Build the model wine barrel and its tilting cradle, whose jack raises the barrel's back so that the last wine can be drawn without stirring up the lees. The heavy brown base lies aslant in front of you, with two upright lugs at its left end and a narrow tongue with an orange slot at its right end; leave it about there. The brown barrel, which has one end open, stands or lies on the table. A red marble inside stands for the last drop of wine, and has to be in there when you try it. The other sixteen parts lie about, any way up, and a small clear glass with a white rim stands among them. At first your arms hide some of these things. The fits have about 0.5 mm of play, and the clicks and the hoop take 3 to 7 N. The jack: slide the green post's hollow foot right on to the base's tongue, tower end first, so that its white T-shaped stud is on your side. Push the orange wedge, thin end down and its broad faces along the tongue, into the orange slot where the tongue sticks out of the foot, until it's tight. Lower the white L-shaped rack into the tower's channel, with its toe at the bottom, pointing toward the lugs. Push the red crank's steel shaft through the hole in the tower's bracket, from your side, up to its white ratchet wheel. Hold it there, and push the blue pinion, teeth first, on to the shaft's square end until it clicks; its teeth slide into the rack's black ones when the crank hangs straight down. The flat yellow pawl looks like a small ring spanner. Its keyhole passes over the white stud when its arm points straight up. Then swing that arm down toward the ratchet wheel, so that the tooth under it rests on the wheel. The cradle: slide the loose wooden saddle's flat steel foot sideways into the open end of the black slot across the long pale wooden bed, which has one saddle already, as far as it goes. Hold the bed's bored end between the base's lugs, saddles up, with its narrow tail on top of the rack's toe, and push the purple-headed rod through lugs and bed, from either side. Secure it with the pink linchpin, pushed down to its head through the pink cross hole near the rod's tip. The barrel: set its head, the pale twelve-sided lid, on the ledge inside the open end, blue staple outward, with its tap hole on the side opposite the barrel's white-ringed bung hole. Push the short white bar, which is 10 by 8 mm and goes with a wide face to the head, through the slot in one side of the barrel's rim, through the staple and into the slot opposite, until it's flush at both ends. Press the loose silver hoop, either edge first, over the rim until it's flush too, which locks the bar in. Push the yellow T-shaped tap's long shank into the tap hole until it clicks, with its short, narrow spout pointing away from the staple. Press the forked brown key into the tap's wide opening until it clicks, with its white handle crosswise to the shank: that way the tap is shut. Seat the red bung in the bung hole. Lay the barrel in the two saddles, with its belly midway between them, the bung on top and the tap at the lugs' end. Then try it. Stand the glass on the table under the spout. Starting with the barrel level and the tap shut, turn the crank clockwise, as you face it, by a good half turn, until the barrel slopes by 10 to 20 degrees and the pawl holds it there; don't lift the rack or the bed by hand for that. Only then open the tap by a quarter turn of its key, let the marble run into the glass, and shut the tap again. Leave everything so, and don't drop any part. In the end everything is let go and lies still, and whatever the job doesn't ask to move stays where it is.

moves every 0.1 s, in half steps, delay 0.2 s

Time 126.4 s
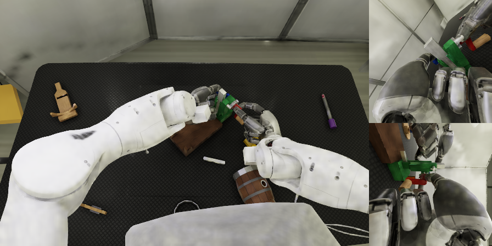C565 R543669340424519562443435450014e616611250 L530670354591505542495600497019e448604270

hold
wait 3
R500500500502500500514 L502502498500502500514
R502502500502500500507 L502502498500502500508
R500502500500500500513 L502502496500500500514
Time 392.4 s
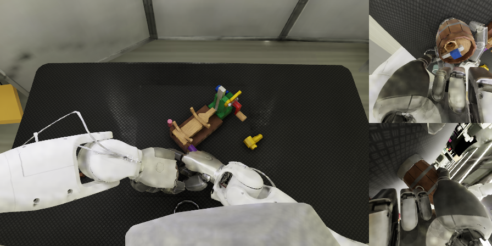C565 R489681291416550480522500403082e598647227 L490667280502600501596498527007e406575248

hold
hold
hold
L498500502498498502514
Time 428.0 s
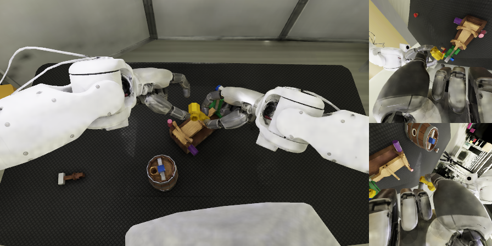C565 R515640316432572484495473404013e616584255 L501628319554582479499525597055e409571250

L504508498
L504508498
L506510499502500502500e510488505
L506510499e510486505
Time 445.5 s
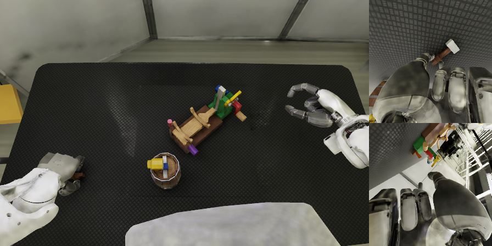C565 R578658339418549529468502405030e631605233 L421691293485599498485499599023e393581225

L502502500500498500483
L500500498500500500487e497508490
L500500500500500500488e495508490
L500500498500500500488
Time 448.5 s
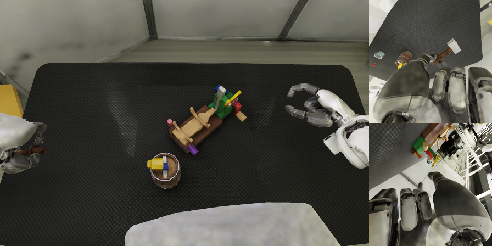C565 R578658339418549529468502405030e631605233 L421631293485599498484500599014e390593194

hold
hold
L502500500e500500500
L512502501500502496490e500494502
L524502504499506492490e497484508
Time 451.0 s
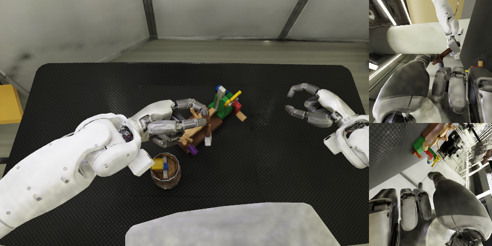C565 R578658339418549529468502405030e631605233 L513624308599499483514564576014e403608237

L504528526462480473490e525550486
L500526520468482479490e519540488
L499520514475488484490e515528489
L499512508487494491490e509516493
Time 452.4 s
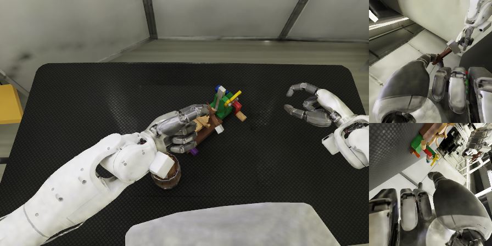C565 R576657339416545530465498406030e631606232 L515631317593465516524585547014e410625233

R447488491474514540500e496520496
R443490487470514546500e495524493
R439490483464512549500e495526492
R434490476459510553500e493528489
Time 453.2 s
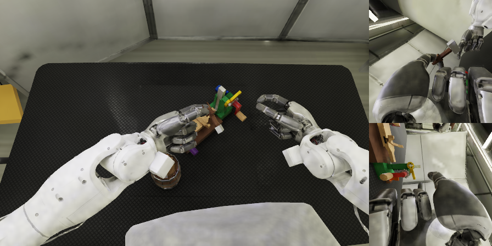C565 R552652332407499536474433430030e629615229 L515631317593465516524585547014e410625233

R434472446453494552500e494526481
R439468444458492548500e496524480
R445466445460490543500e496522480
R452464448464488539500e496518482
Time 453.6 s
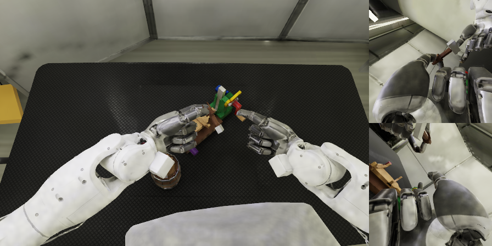C565 R538646321411476538507409459030e628621225 L515631317593465516524585547014e410625233

R462464454471488534500e497514484
R471468463478490526500e497512486
R480476472484492521500e497510490
R487488483491496511500e499506494
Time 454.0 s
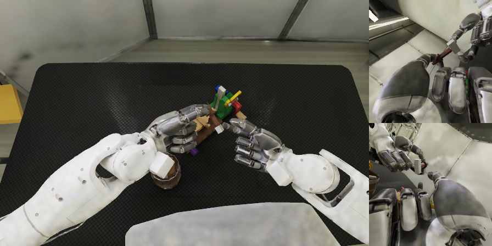C565 R529638311416462538535408484030e627624222 L515631317593465516524585547014e410625233

R495494493e500502498
hold
hold
hold
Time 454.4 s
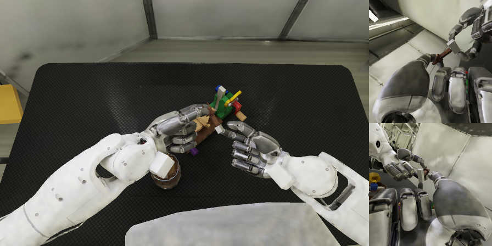C565 R526636308418458538541410490031e626625220 L515631317593465516524585547014e410625233

hold
R494498503
R488494505
R485492507500500498500
R492496505
R492496503502502500500
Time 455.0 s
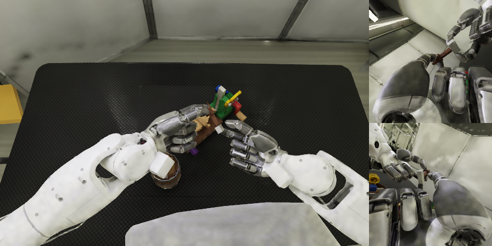C565 R525635309418458539541409490031e626626221 L515631317593465516524585547014e410625233

R490496503
R490494505e499496512
R492494505502500498500e501492512
R493496505
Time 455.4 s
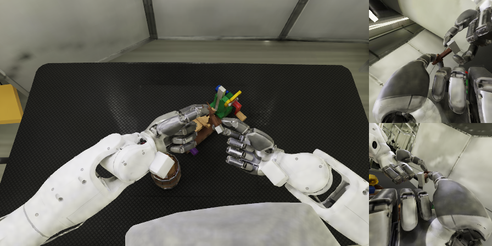C565 R523634310418458539541409489031e624627223 L515631317593465516524585547014e410625233

R498498502
R498498502500502500493
R496498504500502500493
R494496503
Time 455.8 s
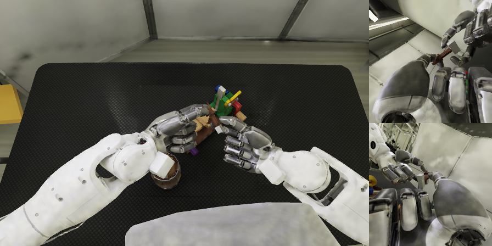C565 R522634310418459539540409489031e624626225 L515631317593465516524585547014e410625233

R493496505
R493498505
R496498502
R496498502
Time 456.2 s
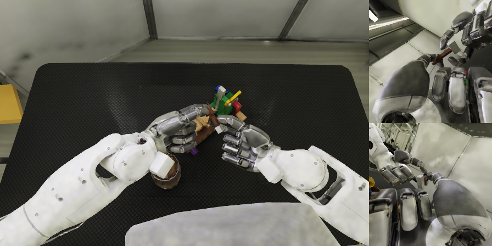C565 R521633311418459539540409488026e623627225 L515631317593465516524585547014e410625233

R494498503
R496498504
R498500502500500498491e503492508
R498500502500500498491e503490508
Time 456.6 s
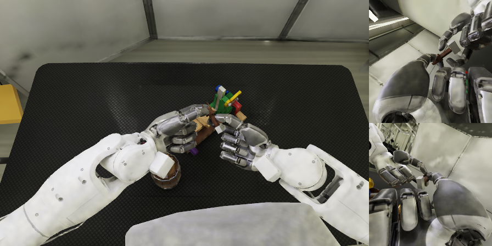C565 R520633312418459539540409488026e623627226 L515631317593465516524585547014e410625233

R500498504500500500491
R499500506500500500495
R500498502500500500489
R500498500500500500492
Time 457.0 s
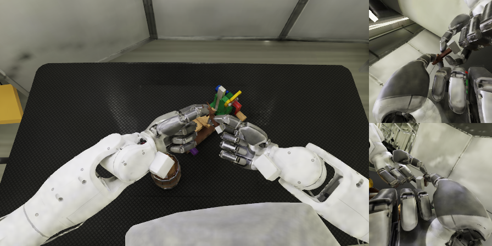C565 R519633312418459539540409489011e623626227 L515631317593466516524585547014e410625233

R500498500500500500493
R500498500502500500493
R500498500502500500493
hold
L500502500500500500514
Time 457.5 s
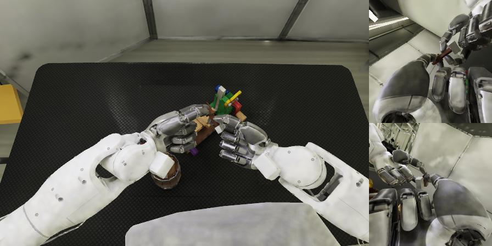C565 R519632312418459539540409489010e623626228 L515631317593465516524585547014e410625233

L500502500500500500509
L500502498500500500514
L500502498500500500508
L498502498500500500505
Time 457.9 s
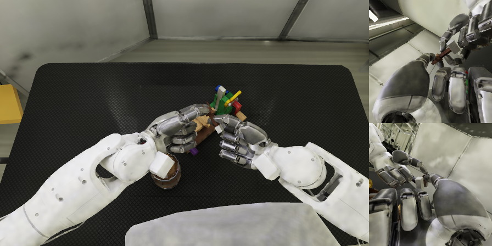C565 R519632312418459539540409488010e623626228 L515631317592465516524585547020e410625233

L496504496
L492504495
L488506495
L486504497
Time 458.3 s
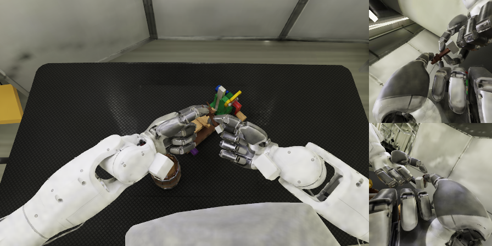C565 R519632312418459539540409488010e623626228 L515631316593465516524585547025e410625233

L488504499
L490504499500498500507
L490504497500498500507
L490502497
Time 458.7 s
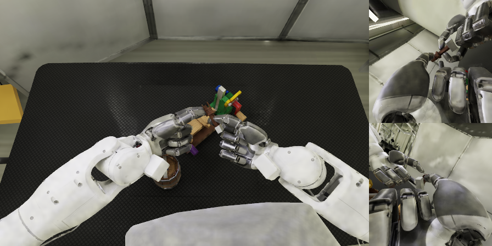C565 R519632312418459539540409488010e623626228 L512632315593465516524585547027e409624231

L492502497
L492502499
L492502499
L492502499
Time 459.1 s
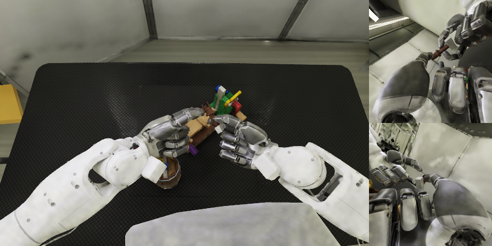C565 R519632312418459539540409488010e623626228 L511633315592466516523585547031e408623230

L492504497
L492504497
L492502499
L494502499
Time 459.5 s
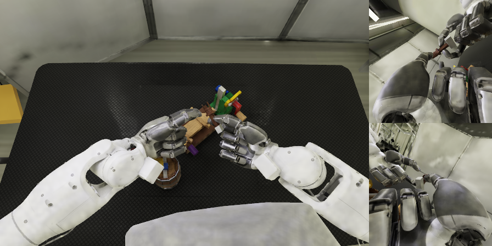C565 R519632312418459539540409488010e623626228 L509634315592466516523585547031e407623229

L494502497
L492502497
L494502499
hold
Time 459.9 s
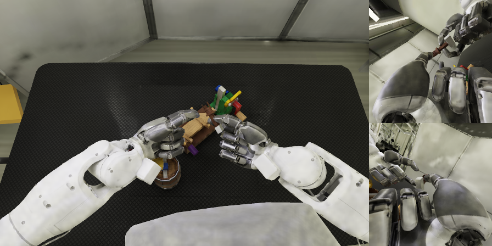C565 R519632312418459539540409488010e623626228 L508634314592466516523585547031e406622229

hold
hold
hold
L498498500500500500516
L498498500500500500516
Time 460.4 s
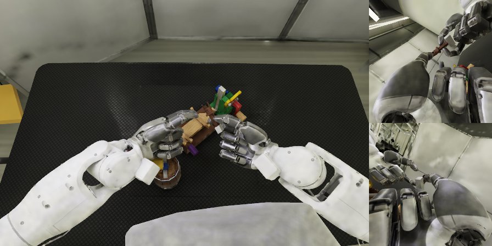C565 R519632312418459539540409488010e623626228 L507634314592466516523585547031e406622228

L500500500500500500509
hold
hold
hold
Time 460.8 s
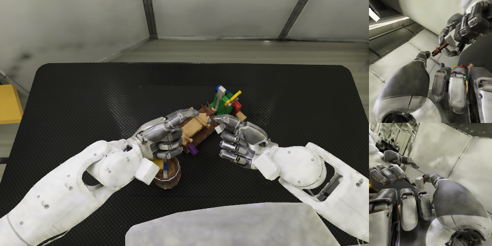C565 R519632312418459539540409488010e623626228 L507634314592465516523585547046e405622228

L494500497506500505500e494492499
L481500492518500520500e480474494
L461498487535498537500e465450487
L443494481548496548500e454430478
L434488474554498553500e452418470
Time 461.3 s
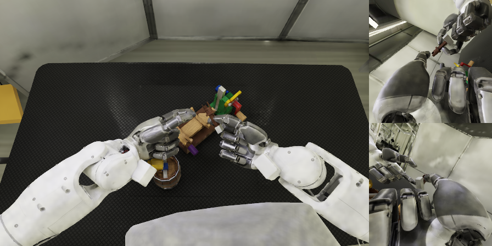C565 R519632312418459539540409488010e623626228 L506634313595471514518583552046e404620228

L434482470556500553500e457416462
L440480471550500545500e467424461
L454482474539502534500e477440464
L471488483524502522500e488464477
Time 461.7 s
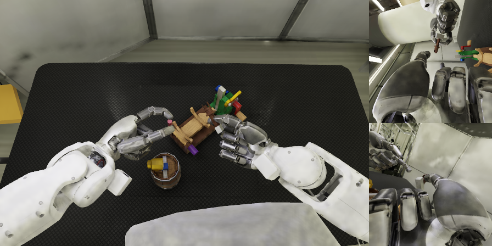C565 R519632312418459539540409488010e623626228 L492631307599507510488554583046e394602221

L489494493509500509500e495486490
hold
hold
hold
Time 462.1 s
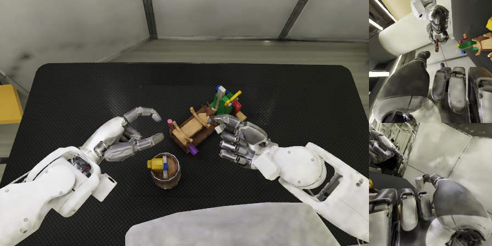C565 R519632312418459539540409488010e623626228 L487629304598518511483539590046e391595217

hold
L496506502502500502500e500500500
L488520499509502507500e500502498
L478536496519504516500e499502494
L471552489524506522500e499500492
L468564479528512527500e499500490
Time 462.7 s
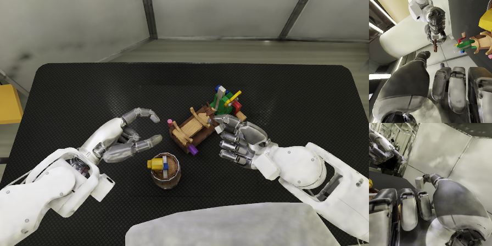C565 R519632312418459539540409488010e623626228 L486631304597520511483536592046e391595216

L469572467528516529500e499500490
L471574459526518528500e499500490
L474568458520520526500e499500492
L479554462514518519500e499500494
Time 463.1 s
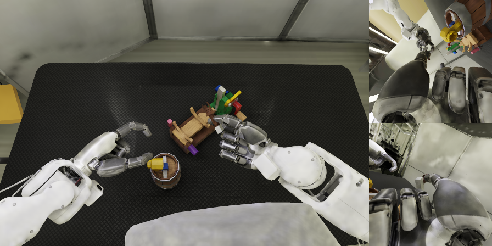C565 R519632312418459539540409488010e623626228 L479644300593537508486513598046e391595214

L488534475507512513500e498500496
L495512490502504504500e500500498
hold
hold
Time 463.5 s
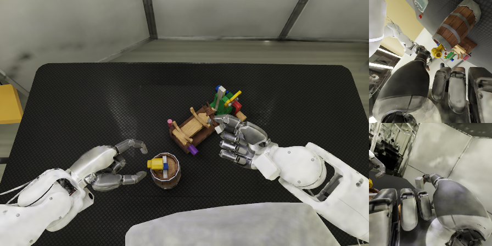C565 R519632312418459539540409488010e623626228 L475655292587550502498500600046e391595213

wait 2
R496500498502498498493e500498504
R485500493511492493493e499492514
R470500481523482484493e500482526
R458502472534474475493e501472536
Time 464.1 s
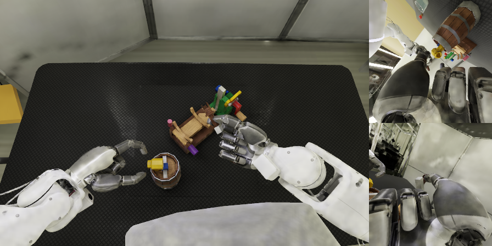C565 R519632312417459538539409488010e623626228 L475655292587549502498500600046e391595213

R457508464541470469493e500462540
R461518458543466466493e502454542
R474532458546462460493e502450540
R487544461544462458493e501446536
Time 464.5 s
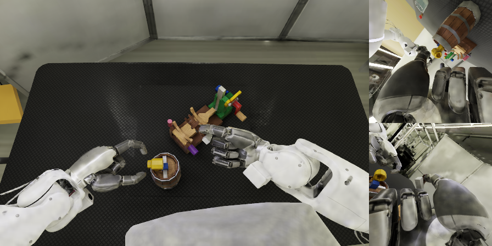C565 R510634305405471509525408469010e623619236 L475655292587549502498500600046e391595213

R503550466540464457493e501444532
R517552471536466459493e502448524
R524548480529472464493e502454518
R525538488523480472493e501464512
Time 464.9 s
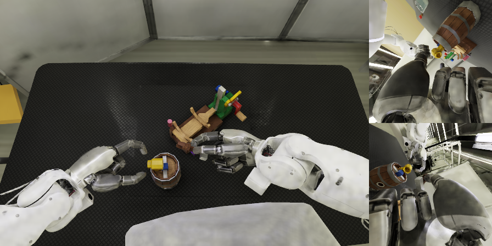C565 R508644297403504478509417445010e623608243 L475655292587549502498500600046e391595213

R518520496514488483493e501480506
R508506499505496494493e500492502
hold
hold
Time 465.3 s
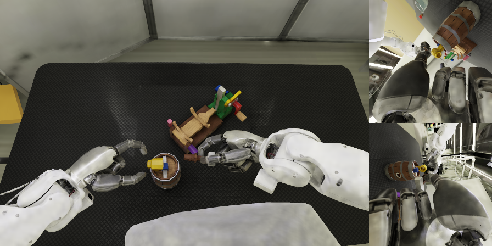C565 R512651294409524467503424435010e624602245 L475655292587549502498500600046e391595213

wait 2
R472516498503496494493e480498524
R426542494512488483493e442492565
R421544489516484479493e432488570
R459520492509492491493e465492535
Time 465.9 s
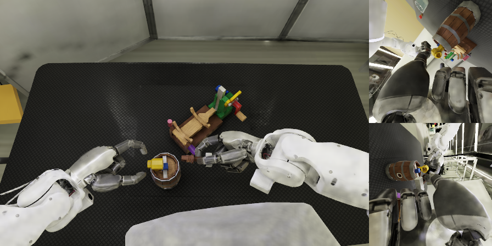C565 R510652294409526467502425434010e622601247 L475655292587549502498500600046e391595213

R490504499
hold
hold
hold
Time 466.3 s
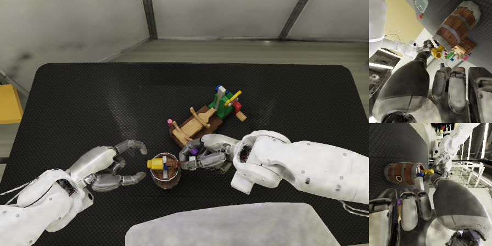C565 R500658293414536464500429429010e614600256 L475655292587549502498500600046e391595213

L508504501500500500495
L514508501500500500495
L516510501
L510506501
L508504501
L510506501
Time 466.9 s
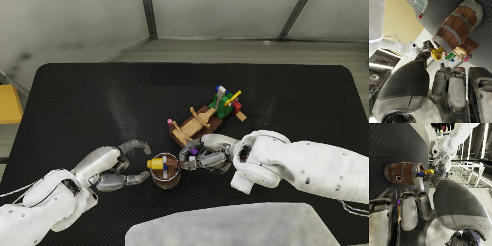C565 R500658293414536464500429429010e614600256 L477656292587549502498500600044e391597214

L510506501
L510506501
L508506501
L508506501
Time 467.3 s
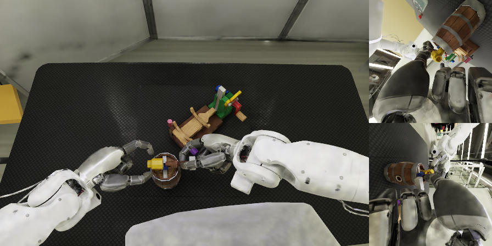C565 R500658293414536464500429429010e614600256 L479657292587549502498500600044e392599215

L508504501
L508504501
L506504499
L506504501
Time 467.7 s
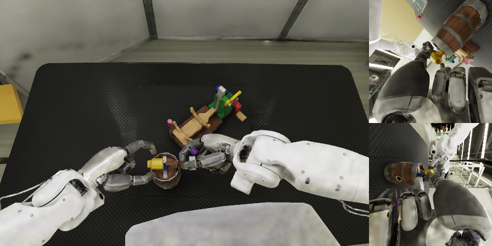C565 R500658293414536464500429429010e614600256 L481658292587549502498500600044e392600215

L504502500
L506502501500500502494
L506504501502500502494
L506504501
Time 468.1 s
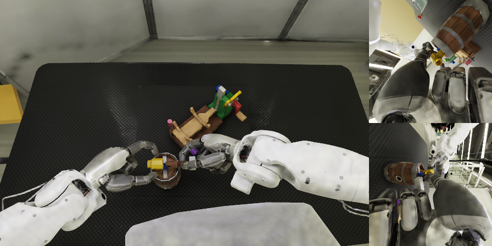C565 R500658293414536464500429429010e614600256 L482659292587549502498500600042e392601216

L504502500500500500493
L504500500498500500493
L504498500498500500491
L504498500500500500494
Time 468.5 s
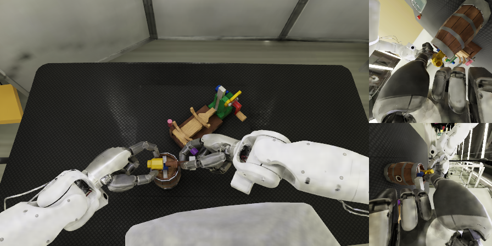C565 R500658293414536464500429429010e614600256 L483659293587550502498499600034e393601216

L502498500500500500474
L502500498500500500477
L500500498500500500478
L500500500500500500478
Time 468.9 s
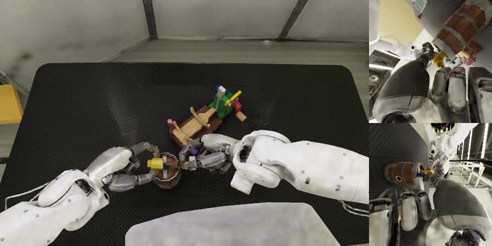C565 R500658293414536464500429429010e614600256 L484659292587550502498500600024e393601216

L500500500500500500478
hold
R498500498498502500493
R494498497496504498493
R492498497494506497493
R492498499
R494502499e491486509
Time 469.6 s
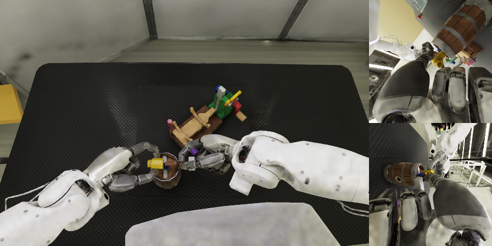C565 R500658293414536465498428431010e613600256 L484659292587550502498500600024e393601216

R492502499e491482511
R494498499
R496498500
R494500499
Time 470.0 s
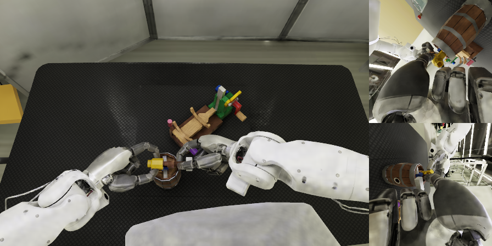C565 R498658293413536465497427431010e612598258 L484659292587550502498500600024e393601216

R492500499
R494500499
R494500501e491486509
R494500501e489484511
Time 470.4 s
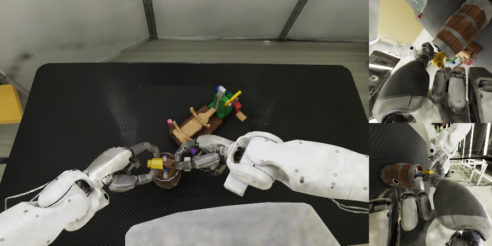C565 R497658293413536465497427431010e611598259 L484659292587550502498500600024e393601216

R492500499
R492500499
R494500499
R494500499
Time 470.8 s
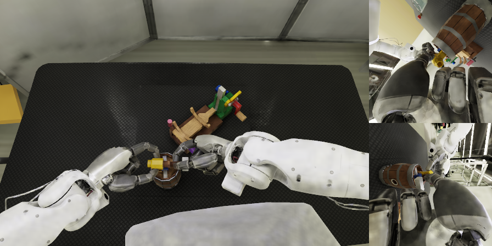C565 R496658293413536465497427431010e609596260 L484659292587550502498500600024e393601216

R492500499
R492500499e489488507
R492500499e489488509
R494498499
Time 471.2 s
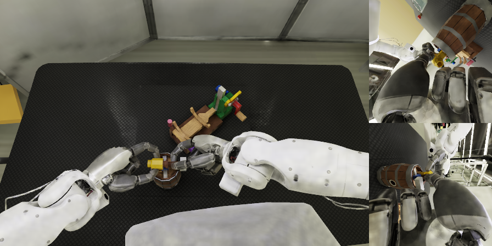C565 R494658293413536465497427431010e608596261 L484659292587550502498500600024e393601216

R494500499
R492500499
R492500499
R492500499
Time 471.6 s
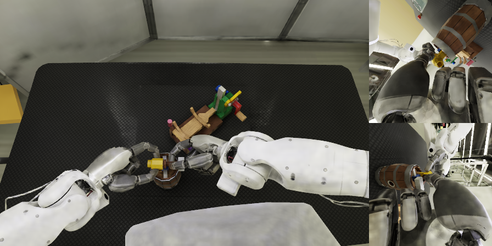C565 R493658293413536465497427431010e607595262 L484659292587550502498500600024e393601216

R494500499
R496498500
R500500500
hold
